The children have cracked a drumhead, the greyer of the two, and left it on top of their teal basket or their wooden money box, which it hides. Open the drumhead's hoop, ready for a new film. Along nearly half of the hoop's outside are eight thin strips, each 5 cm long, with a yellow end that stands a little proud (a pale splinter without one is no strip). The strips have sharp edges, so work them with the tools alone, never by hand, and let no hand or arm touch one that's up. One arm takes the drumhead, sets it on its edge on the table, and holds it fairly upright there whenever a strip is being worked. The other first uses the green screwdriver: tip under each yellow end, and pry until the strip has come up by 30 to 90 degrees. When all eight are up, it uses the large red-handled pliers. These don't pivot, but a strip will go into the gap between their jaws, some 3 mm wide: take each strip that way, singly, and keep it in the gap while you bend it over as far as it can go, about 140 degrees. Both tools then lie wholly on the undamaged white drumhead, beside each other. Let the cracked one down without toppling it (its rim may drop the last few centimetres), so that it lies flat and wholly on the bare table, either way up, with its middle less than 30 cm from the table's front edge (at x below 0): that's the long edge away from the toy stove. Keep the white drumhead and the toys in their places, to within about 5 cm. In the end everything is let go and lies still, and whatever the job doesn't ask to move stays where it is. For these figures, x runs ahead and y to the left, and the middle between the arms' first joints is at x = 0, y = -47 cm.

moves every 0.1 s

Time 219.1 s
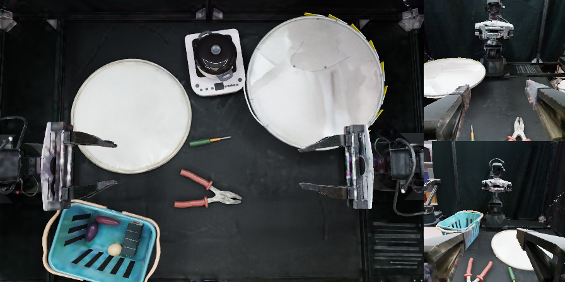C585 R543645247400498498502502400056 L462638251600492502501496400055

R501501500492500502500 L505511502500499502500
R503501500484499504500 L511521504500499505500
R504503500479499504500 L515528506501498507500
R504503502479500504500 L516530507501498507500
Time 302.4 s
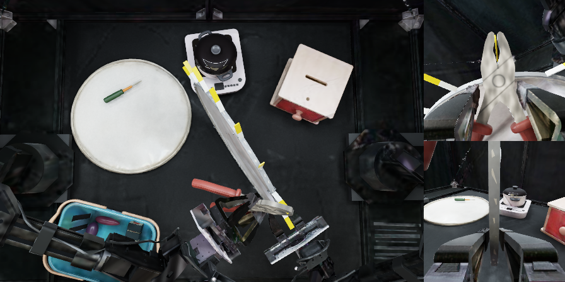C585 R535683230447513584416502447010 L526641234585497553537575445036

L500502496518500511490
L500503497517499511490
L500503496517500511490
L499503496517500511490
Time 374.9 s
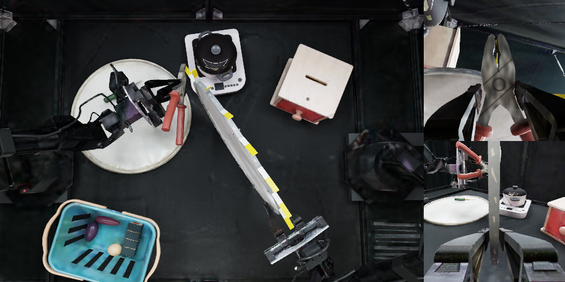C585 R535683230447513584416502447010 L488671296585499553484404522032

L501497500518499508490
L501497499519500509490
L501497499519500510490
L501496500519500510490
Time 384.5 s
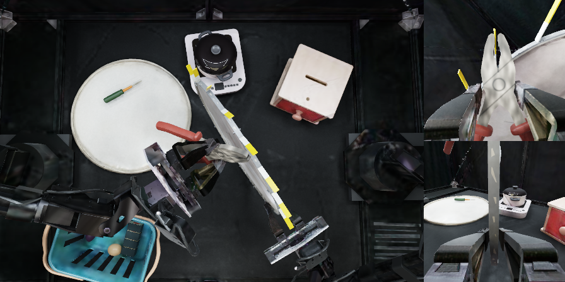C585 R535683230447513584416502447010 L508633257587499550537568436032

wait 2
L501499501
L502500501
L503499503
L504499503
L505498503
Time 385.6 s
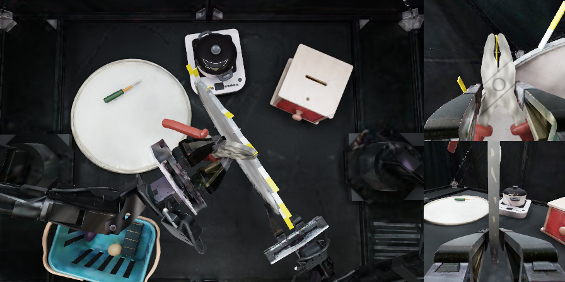C585 R535683230447513584416502447010 L511632258587499550538567436032

L502499501
hold
hold
L500500500504500503490
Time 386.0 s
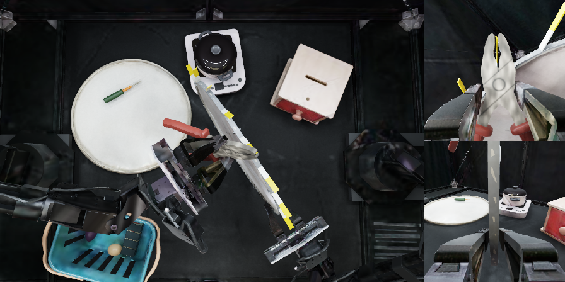C585 R535683230447513584416502447010 L511632258587499550537568437032

L501502500508500506490
L501502499510500507490
L501503498510500507490
L501503497506500504490
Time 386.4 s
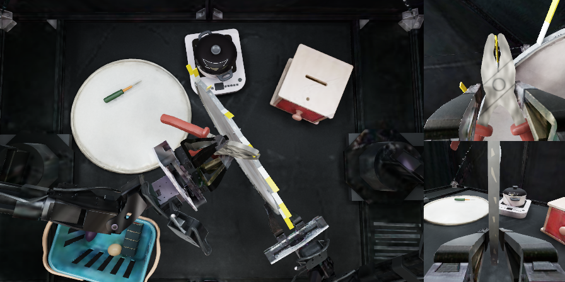C585 R535683230447513584415502447010 L512632259586500550532577445032

L500503497502500502490
L499502497499501500490
L496501498497501499490
L493503498
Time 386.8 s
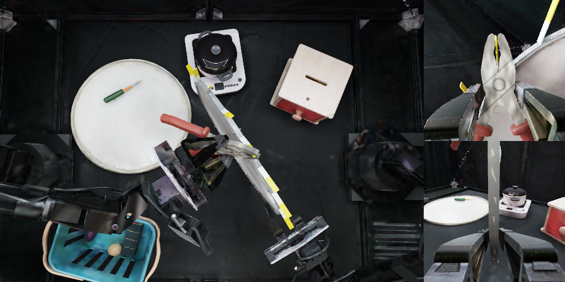C585 R535683230447513584415502447010 L512632259586500551532577445032

L489504496
L485504495
L483503493
L481502490
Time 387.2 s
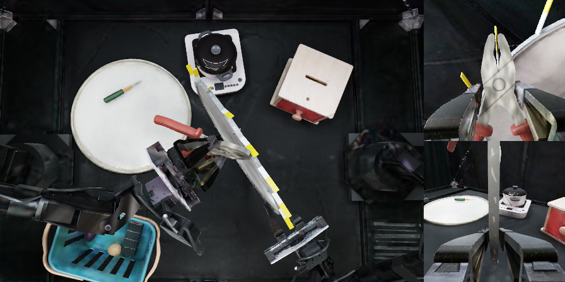C585 R535683230447513584415502447010 L508633258586501551532577445032

L480502488
L493503481505501503490
L505504476509500505490
L509504479508500504490
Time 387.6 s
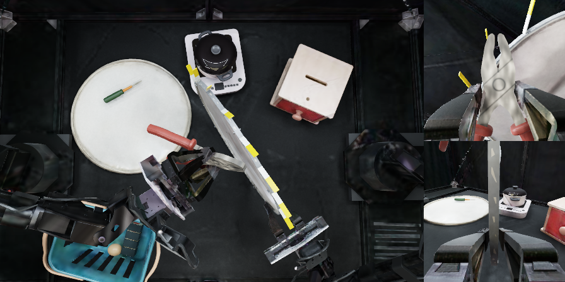C585 R535683230447513584415502447010 L507633253586501551530581449032

L510504481507501504490
L510502484506501504490
L510501483506501503490
L508501484505501503490
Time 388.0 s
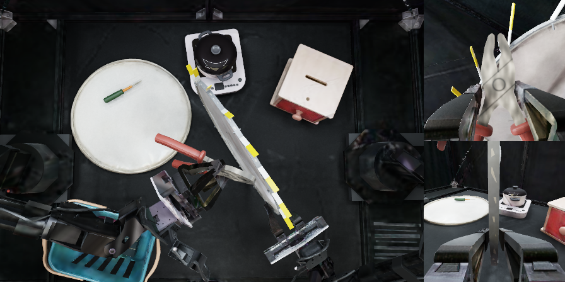C585 R535683230447513584415502447010 L510634249586501551526586455032

L506501486504501502490
L504500488503501502490
L504500489503500502490
L504500489503500502490
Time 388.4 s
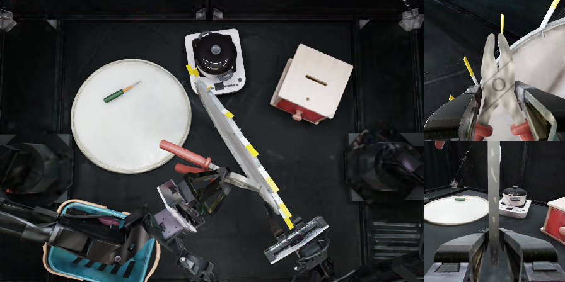C585 R535683230447513584415502447010 L512635246586501551523589460032

L504500489503501501490
L503500490
L501499493
L500499495
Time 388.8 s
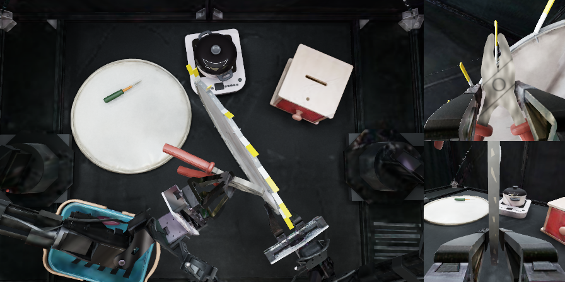C585 R535683230447513584415502447010 L514635245586501551522590461032

L499498495
L499498495
L499497495
L499498495
L499499498
hold
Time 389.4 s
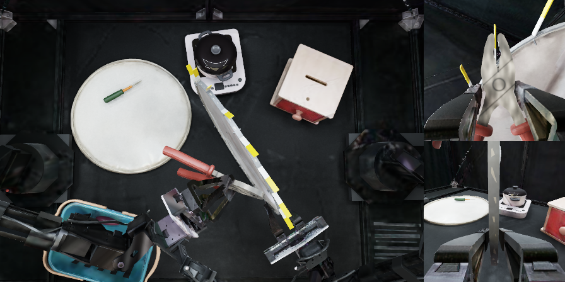C585 R535683230447513584415502447010 L514635243586501550521590462032

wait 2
L502500501
L505499502501500500490
L506500503
L507502504
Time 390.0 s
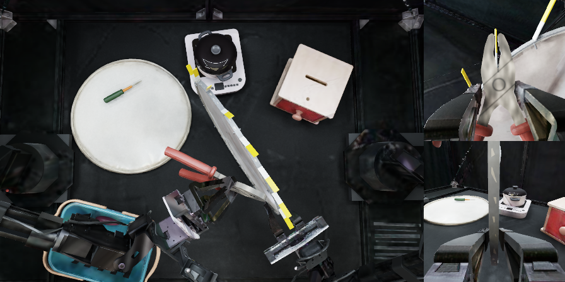C585 R535683230447513584416502447010 L515634243587500550521590462032

L508502506501499500490
L506501506
L504501505
L502501504
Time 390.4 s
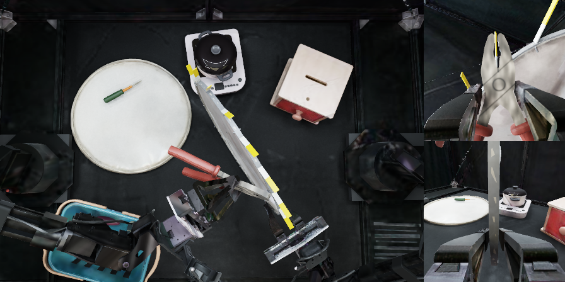C585 R535683230447513584416502447010 L516634243587499550522590463032

L502502504
L502502504
L501501504
L501501502
hold
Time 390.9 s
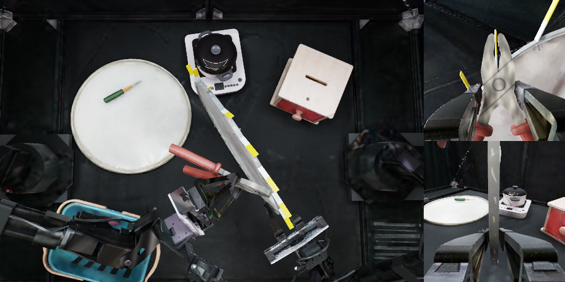C585 R535683230447513584416502447010 L516635244586500550522591463032

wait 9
L501501501
L503500502
L504500502
L504499502500499500490
L504500501
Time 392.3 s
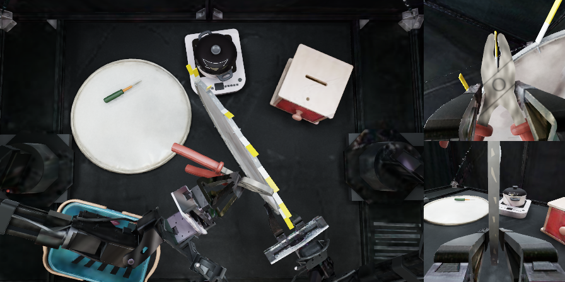C585 R535683230447513584416502447010 L518635245586500551522590463032

L505499502
L506499502
L506499503
L504499501
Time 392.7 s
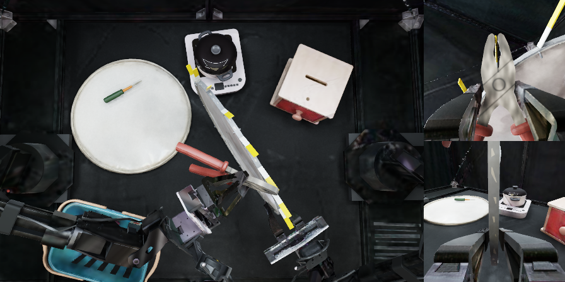C585 R535683230447513584416502447010 L520634245586500551522590464032

hold
hold
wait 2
L500501500503500502490
L500501501506499504490
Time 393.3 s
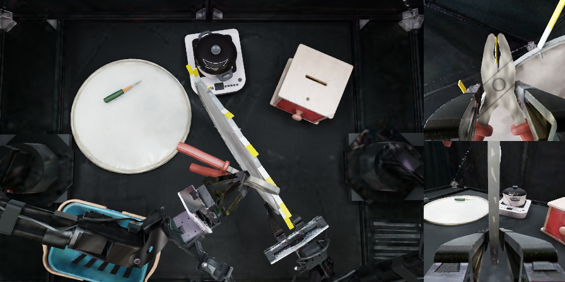C585 R535683230447513584416502447010 L520634245586500551521591465032

L500502500507499505490
L500503499507500505490
L500503499505500503490
L500503499
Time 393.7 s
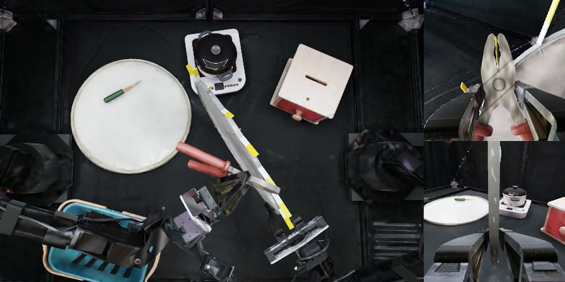C585 R535683230447513584415502447010 L520634245586500552517595472032

L498503498499500500490
L496502498497501500490
L492503498
L489504498
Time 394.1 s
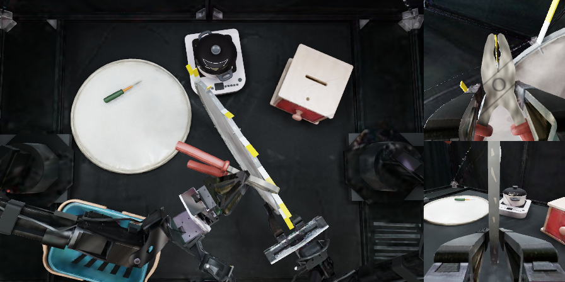C585 R535683230447513584416502447010 L519634246586500552517594471032

L485503496
L483503494
L481501490
L481501489
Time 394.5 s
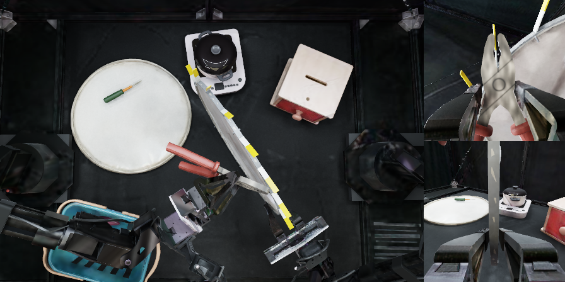C585 R535683230447513584416502447010 L515635245585501552517594471032

L484500490
L486500492495501496490
L487500494490500494490
L490500495492501495490
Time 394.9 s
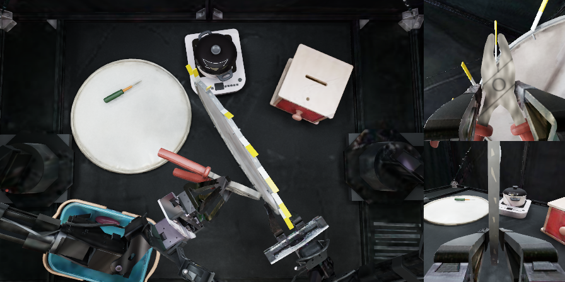C585 R535683230447513584416502447010 L512635243585501552521591465032

L490500494492501495490
L490500494490501494490
L490500494492501495490
L491501494494501496490
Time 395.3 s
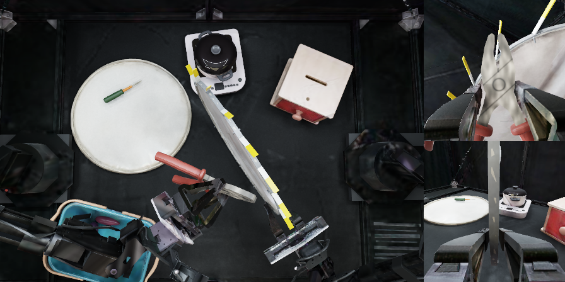C585 R535683230447513584416502447010 L510635242585500552527586456032

L491501495494501496490
L493501496495501497490
L494500497
L495501497
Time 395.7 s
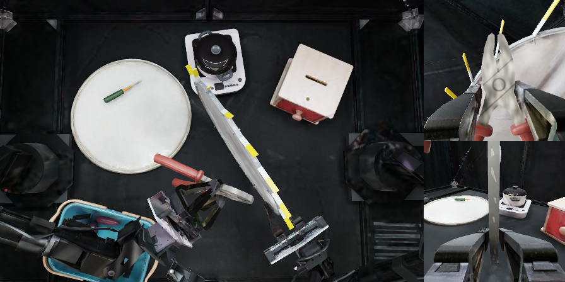C585 R535683230447513584416502447010 L509635241585500552529583452032

L495500497
L496500497
L496500497
L497500498
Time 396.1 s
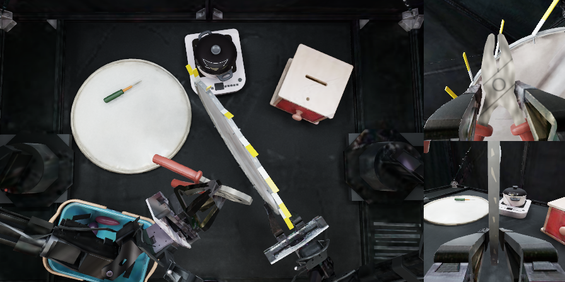C585 R535683230447513584416502447010 L509635241586500552529583452032

L498500499
hold
hold
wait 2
R500500500496499506491 L489510505495498501490
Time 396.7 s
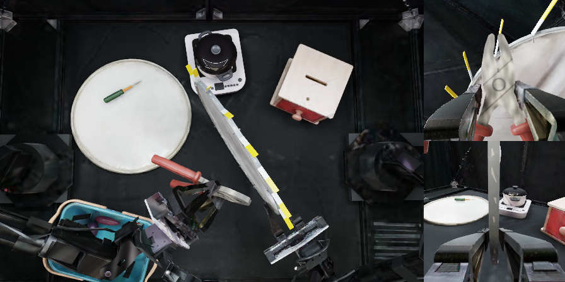C585 R535683230447513584415501447010 L508635241586500552529582451032

R500500497493498512491 L479520511490496502490
R501500498494498510491 L481519510491496502490
R501500494493497510491 L483523514490495502490
R501500492493496511491 L483527519487494502490
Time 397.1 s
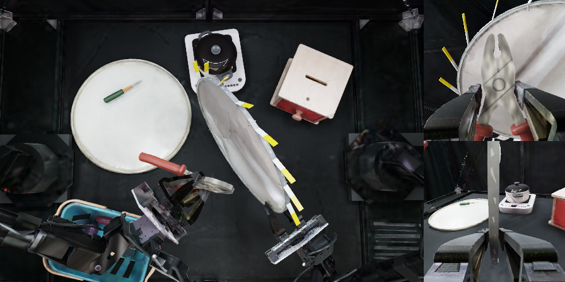C585 R535683229445513582417484447010 L501642244583508555531576442032

R501500492493496511491 L484527520487494502490
R502500490493497510491 L484528522488494503490
R502500488491497510491 L483530526486493503490
R503500488492497509491 L484528524487493503490
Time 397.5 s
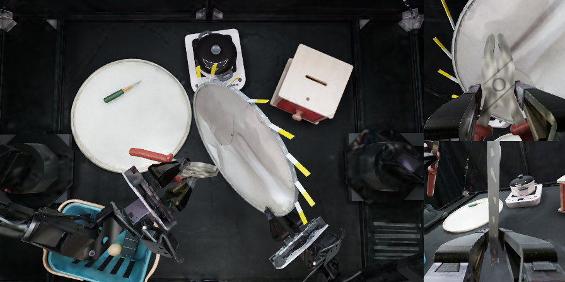C585 R535684226441513579422467447010 L494651251579518559535565433032

R503500487491498509491 L484529525487493503490
R503500486490498509491 L483532525486493504490
R503500487490499508491 L484529524488493504490
R503499484489499508491 L483531524487493504490
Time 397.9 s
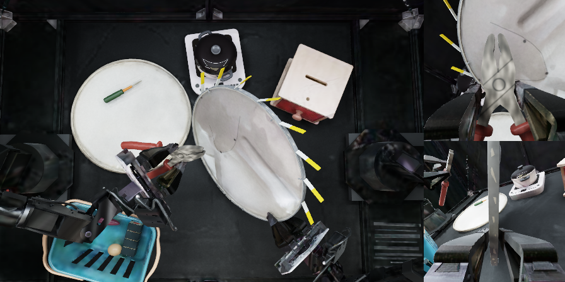C585 R537685223439516577427452452010 L488660258574530561539555426032

R503497482488499509491 L482532524486493503490
R502497482489499508491 L484530523487493503490
R502496483489499508491 L483531524487493504490
R502495482488500509491 L482533524486493504490
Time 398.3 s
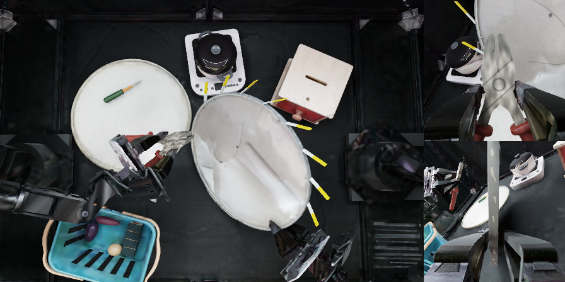C585 R538685218437520575432438460010 L482669265569541560544542421032

R501495483488500508491 L483531522487494503490
R501495483489500508491 L483532523487493503490
R501495483488501509491 L482533524486493504490
R501496484489501508491 L483531522486493504490
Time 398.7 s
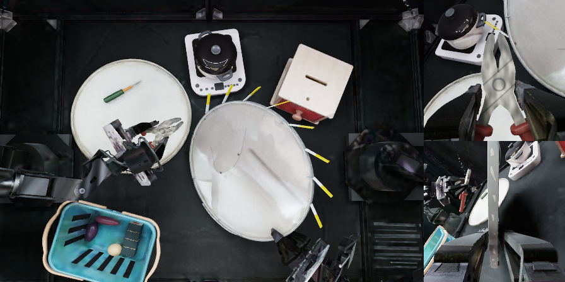C585 R538684213436524573439426471010 L475679273564552557549529418032

R502498484489501508491 L482532523486493504490
R502499484488501508491 L481534522485493504490
R501500485489501507491 L482532522487494504490
R501502485490502508491 L481532521486494504490
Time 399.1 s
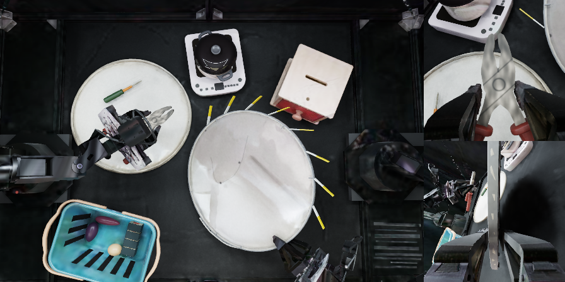C585 R539684209435528571447417484010 L469688280558562552555517418032

R501503485490502509491 L480534522485493504490
R501504486491502508491 L481532520486493503490
R502506486491502509491 L482534520486494504490
R501508484489503510491 L482538519485494505490
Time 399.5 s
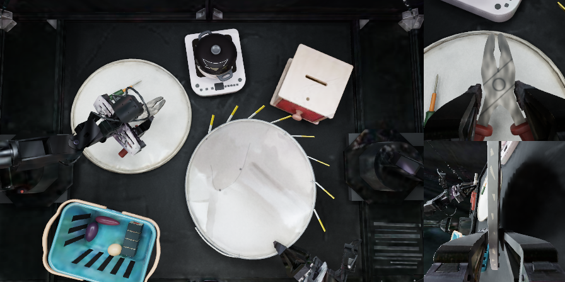C585 R540686205435530570457410499010 L463697286554571545561504421032

R501506487492502507491 L486531514488495505490
R501507488493502509491 L490530507491497506490
R501509488492504512491 L495532501493499506490
R501508488491505516491 L496532500494500507490
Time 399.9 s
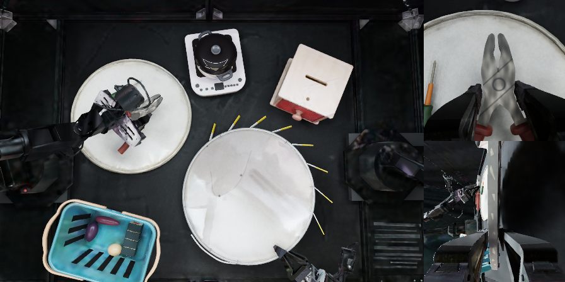C585 R540690202435529570471405513010 L461706289550577540563499422032

R502507489492504516491 L496529501495500507490
R501504492495503514491 L497523501496499505490
R500503494497502511491 L498519501497499504490
R500502495499501506491 L498514502498500503490
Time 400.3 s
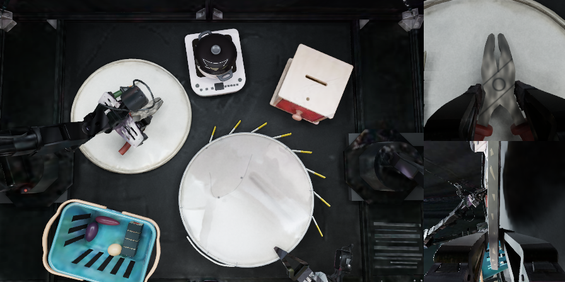C585 R541691201434523571488403521010 L460712288546581537563499422032

R500500495 L499512502498499503490
R499499495 L499509502498499502524
R500498495 L499506502498499502524
R500499496 L500505502499499501519
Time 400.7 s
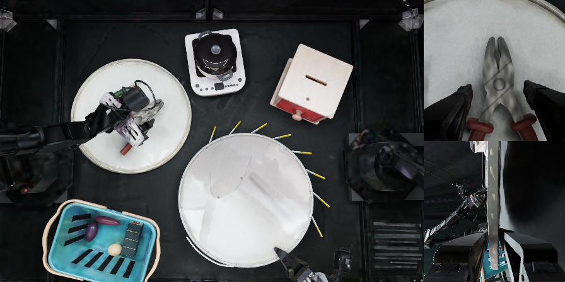C585 R541692201434523572490403521010 L460713288546581536562500422052

R500499496 L499505503
R500499497 L499506501
L499504502
L499502501
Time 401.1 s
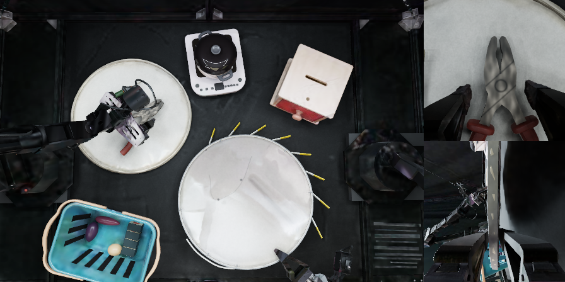C585 R541691200433523571490403521010 L460714289545582536563499423053

hold
L499502500
L500490500502500497500
L500477500505500494500
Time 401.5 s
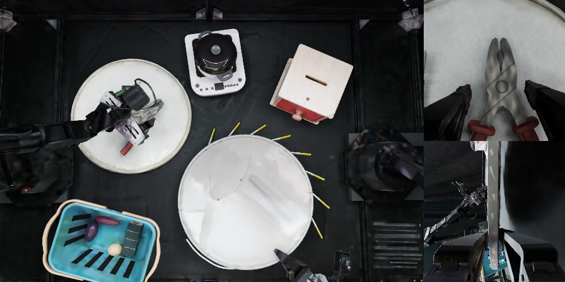C585 R541691200433523571489403521010 L460712290546581537564499423053

L500470499507500491500
L498474497506500492500
L497480497505501494500
L497485497504501496500
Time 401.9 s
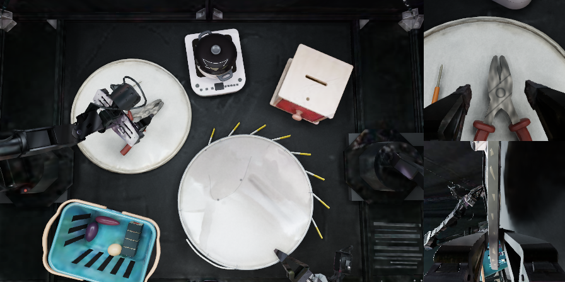C585 R541691200433522571489403521010 L461703290553573543564499423053

L497490497503501497500
L498493496503501498500
L498493496503501498500
L498494496502501498500
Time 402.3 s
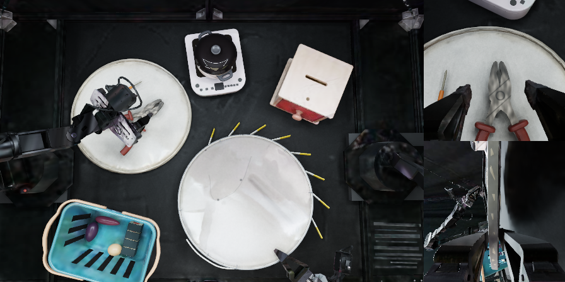C585 R541691200433522571489403521010 L461699290556569546564499423053

L497494497502501498500
L498494497502500498500
L497495496502501498500
L498498496
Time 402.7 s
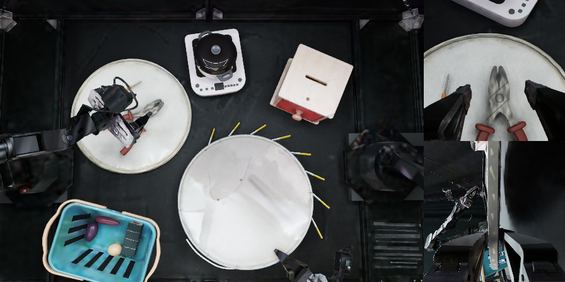C585 R541691200433522571489403521010 L461696290558566547564499423053

L498501497
L497502497
L497503497
L497503497
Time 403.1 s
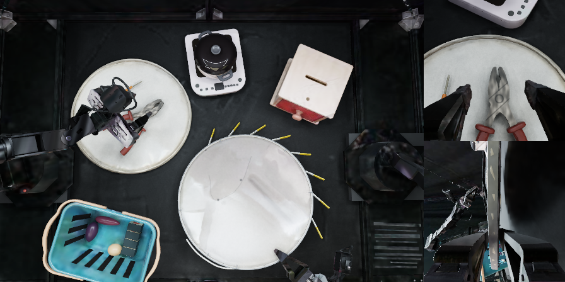C585 R541691200433522571489403521010 L461696290559566547564499423053

L497503497
L499502497
hold
hold
